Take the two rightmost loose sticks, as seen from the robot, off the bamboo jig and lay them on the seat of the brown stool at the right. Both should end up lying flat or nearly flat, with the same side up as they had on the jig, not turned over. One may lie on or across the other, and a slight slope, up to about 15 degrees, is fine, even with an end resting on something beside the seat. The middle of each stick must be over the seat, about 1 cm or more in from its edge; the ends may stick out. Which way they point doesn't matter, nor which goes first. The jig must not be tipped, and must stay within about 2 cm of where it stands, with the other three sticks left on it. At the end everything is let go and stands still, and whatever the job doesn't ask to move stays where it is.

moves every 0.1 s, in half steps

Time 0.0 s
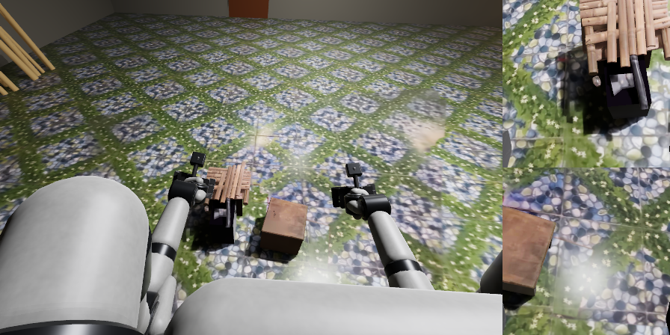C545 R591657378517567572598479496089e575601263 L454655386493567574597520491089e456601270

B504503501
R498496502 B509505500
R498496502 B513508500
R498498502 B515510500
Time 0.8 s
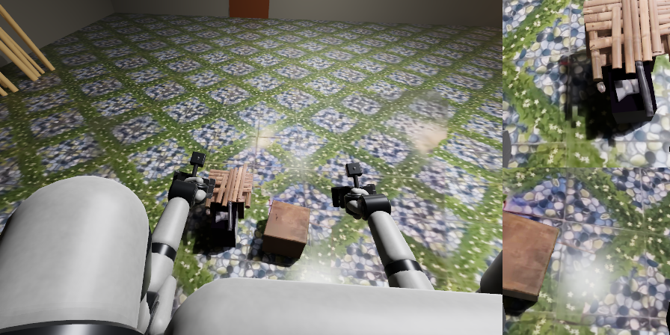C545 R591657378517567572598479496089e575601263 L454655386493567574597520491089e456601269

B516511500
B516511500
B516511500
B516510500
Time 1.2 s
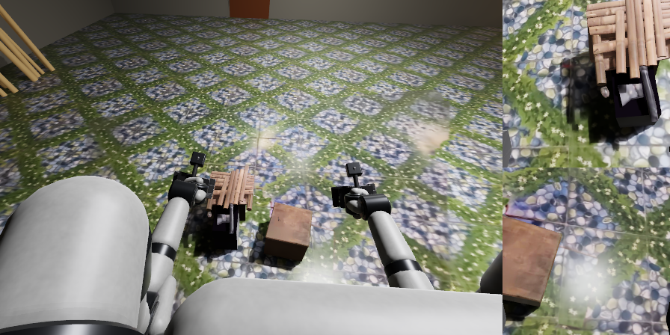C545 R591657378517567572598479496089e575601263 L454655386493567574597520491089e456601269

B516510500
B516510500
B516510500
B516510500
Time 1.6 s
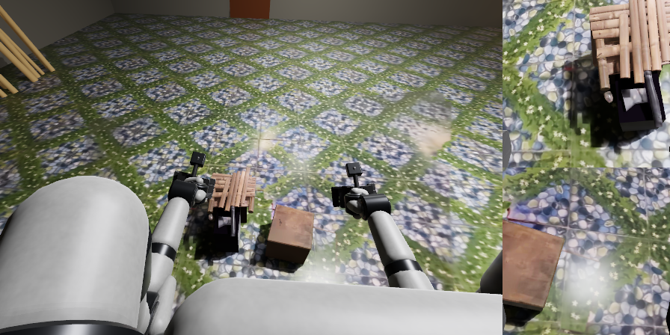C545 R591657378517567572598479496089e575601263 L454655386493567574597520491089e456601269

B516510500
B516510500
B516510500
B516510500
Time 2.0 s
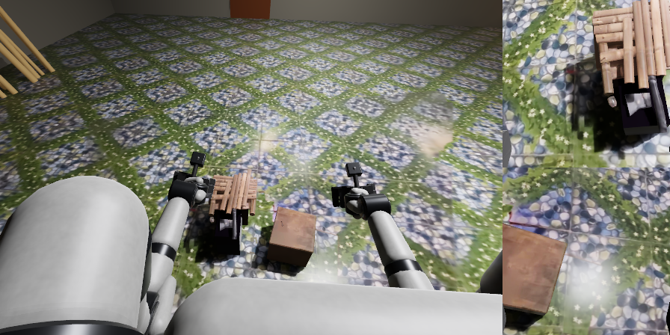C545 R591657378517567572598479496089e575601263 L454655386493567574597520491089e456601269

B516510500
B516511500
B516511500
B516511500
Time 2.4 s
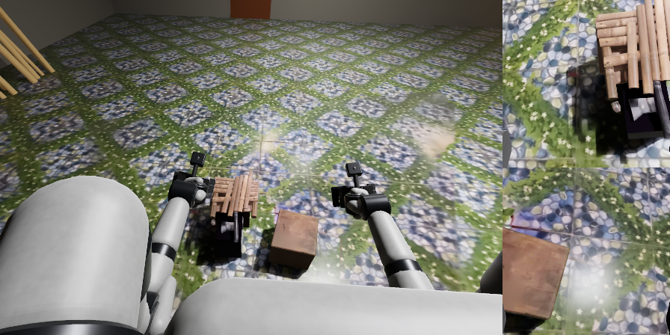C545 R591657378517567572598479496089e575601263 L454655386493567574597520491089e456601269

B516510500
B516510500
B516510500
B516510500
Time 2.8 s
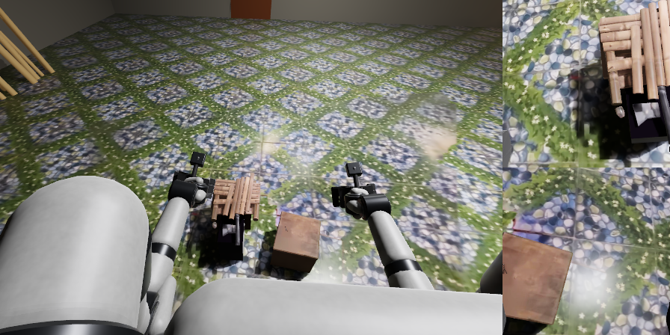C545 R591657378517567572598479496089e575601263 L454655386493567574597520491089e456601269

B516510500
B516510500
B516510500
B516510500
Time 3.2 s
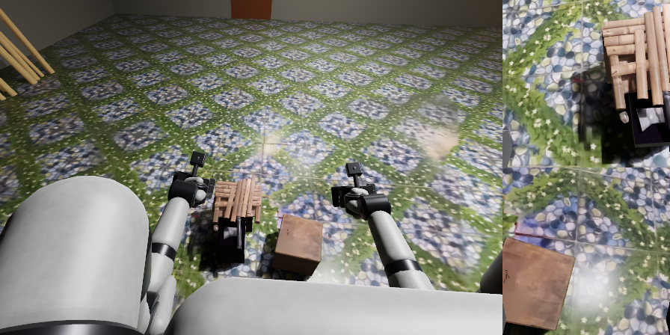C545 R591657378517567572598479496089e575601263 L454655386493567574597520491089e456601269

B516510500
B516511500
B516511500
B516511500
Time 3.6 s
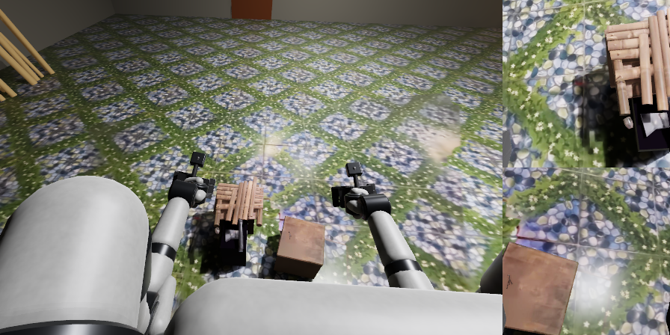C545 R591657378517567572598479496089e575601263 L454655386493567574597520491089e456601269

B516510500
B516510500
B516510500
B516510500
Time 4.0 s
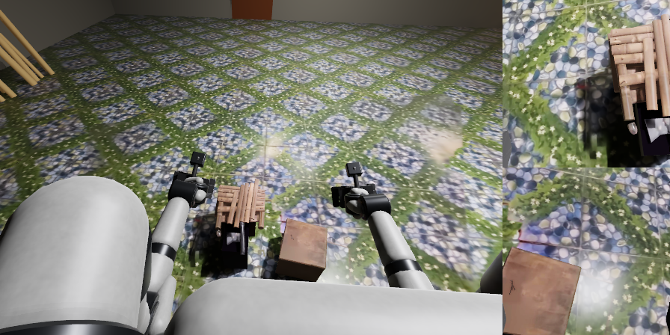C545 R591657378517567572598479496089e575601263 L454655386493567574597520491089e456601269

B516510500
B516510500
B516510500
B516510500
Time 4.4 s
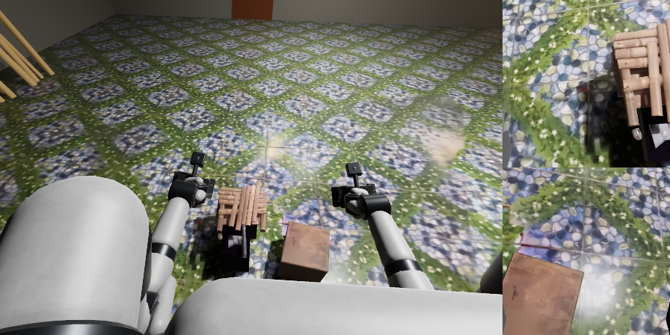C545 R591657378517567572598479496089e575601263 L454655386493567574597520491089e456601269

B516511500
B516511500
B516511500
B516510500
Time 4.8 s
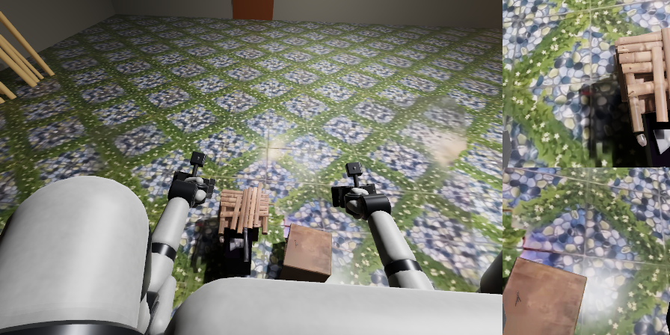C545 R591657378517567572598479496089e575601263 L454655386493567574597520491089e456601269

B516510500
B516510500
B516510500
B516510500
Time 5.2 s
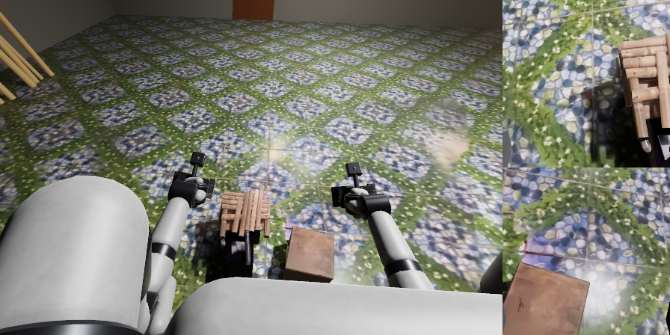C545 R591657378517567572598479496089e575601263 L454655386493567574597520491089e456601269

B516510500
B516510500
B516510500
B516510500
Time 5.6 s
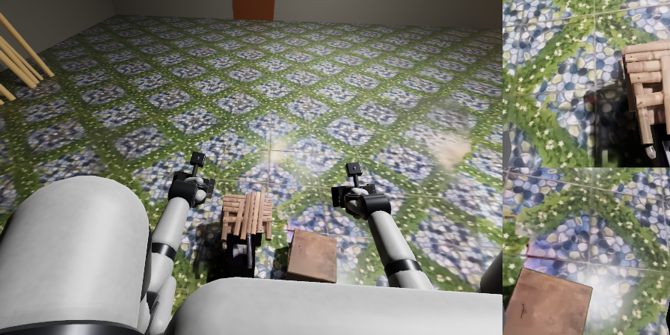C545 R591657378517567572598479496089e575601263 L454655386493567574597520491089e456601269

B516511500
B516511500
B516511500
B516510500
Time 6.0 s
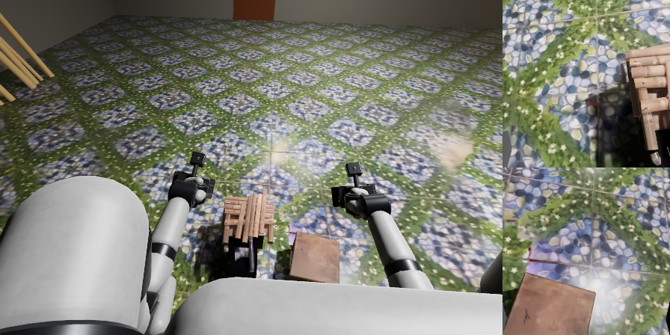C545 R591657378517567572598479496089e575601263 L454655386493567574597520491089e456601269

B516510500
B516510500
B516510500
B516510500
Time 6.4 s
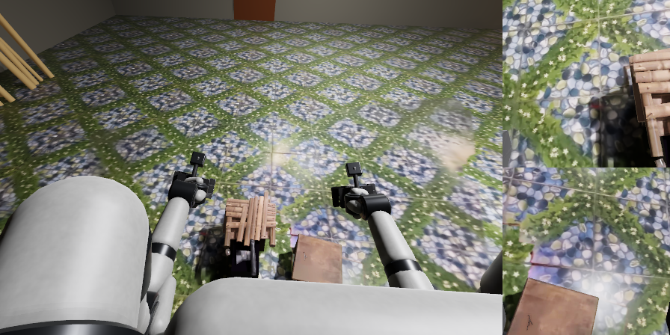C545 R591657378517567572598479496089e575601263 L454655386493567574597520491089e456601269

B516510500
B516510500
B516511500
B516511500
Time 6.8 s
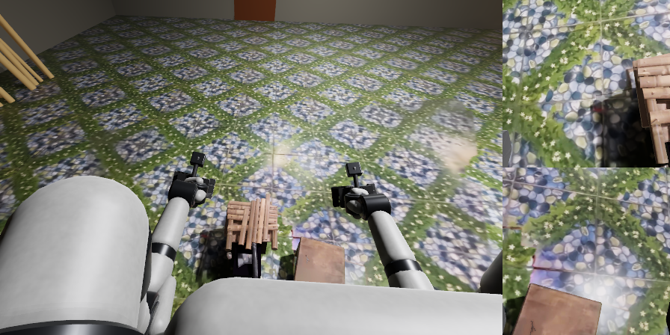C545 R591657378517567572598479496089e575601263 L454655386493567574597520491089e456601269

B516511500
B516510500
B516510500
B516510500
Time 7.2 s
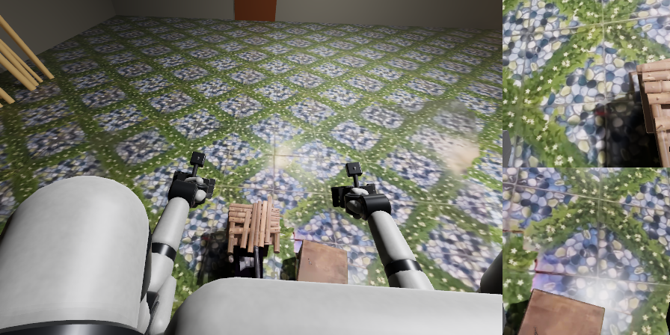C545 R591657378517567572598479496089e575601263 L454655386493567574597520491089e456601269

B516510500
B516510500
B516510500
B516510500
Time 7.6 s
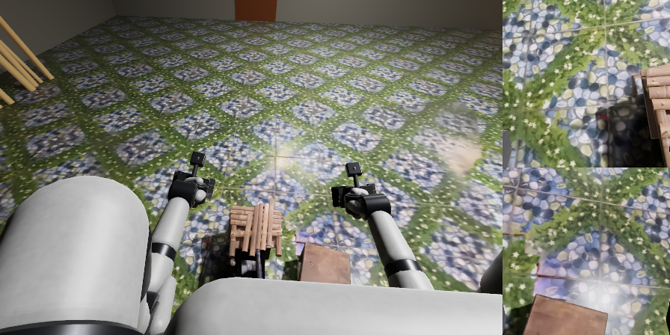C545 R591657378517567572598479496089e575601263 L454655386493567574597520491089e456601269

B516510500
B516510500
B516510500
B516511500
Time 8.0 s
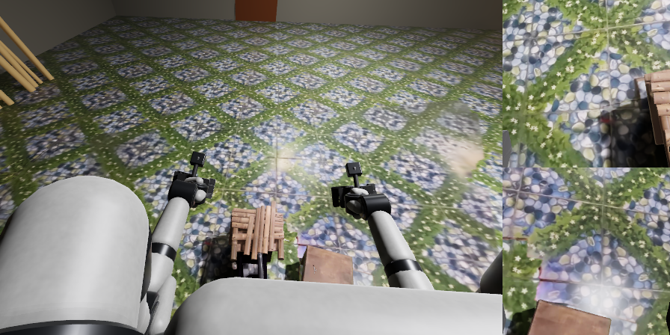C545 R591657378517567572598479496089e575601263 L454655386493567574597520491089e456601269

B516511500
B516511500
B516510500
B516510500
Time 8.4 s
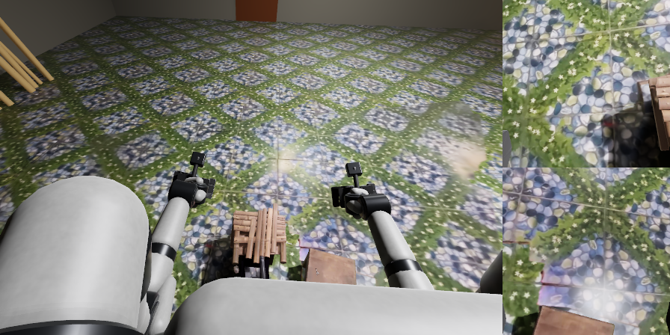C545 R591657378517567572598479496089e575601263 L454655386493567574597520491089e456601269

B516510500
B516510500
B516510500
B516510500
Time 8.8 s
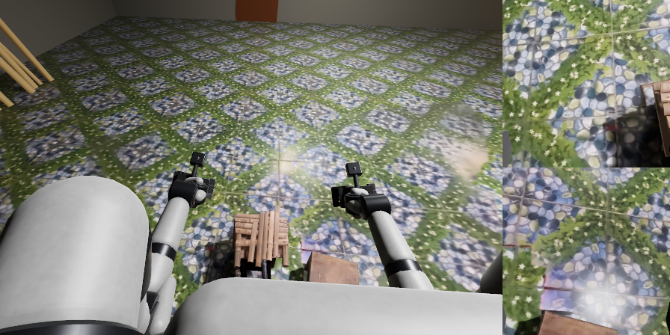C545 R591657378517567572598479496089e575601263 L454655386493567574597520491089e456601269

B516510500
B516510500
B516510500
B516510500
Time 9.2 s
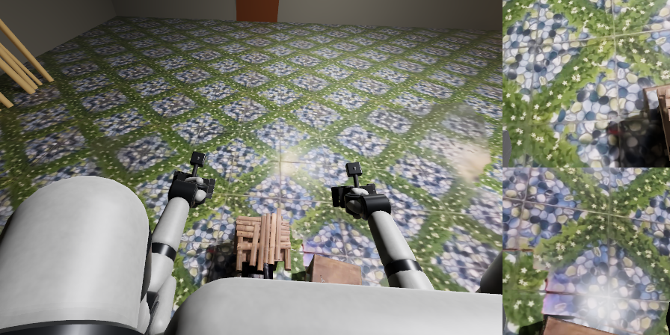C545 R591657378517567572598479496089e575601263 L454655386493567574597520491089e456601269

B516511500
B516511500
B516511500
B516510500
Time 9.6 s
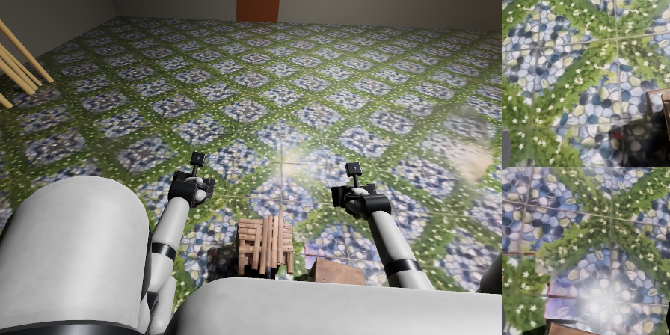C545 R591657378517567572598479496089e575601263 L454655386493567574597520491089e456601269

B516510500
B516510500
B516510500
B516510500
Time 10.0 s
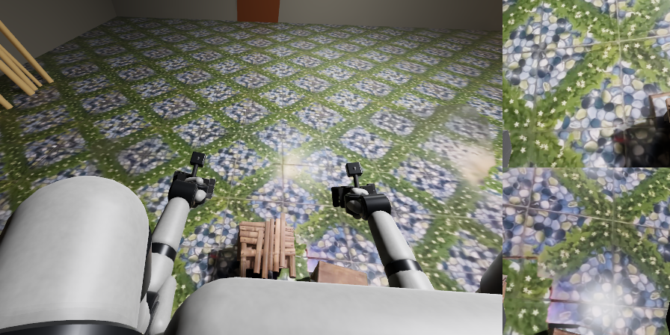C545 R591657378517567572598479496089e575601263 L454655386493567574597520491089e456601269

B516510500
B516510500
B516510500
B516511500
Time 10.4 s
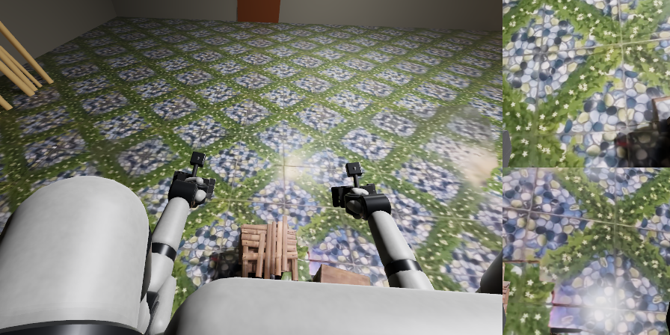C545 R591657378517567572598479496089e575601263 L454655386493567574597520491089e456601269

B516511500
B516511500
B516510500
B516510500
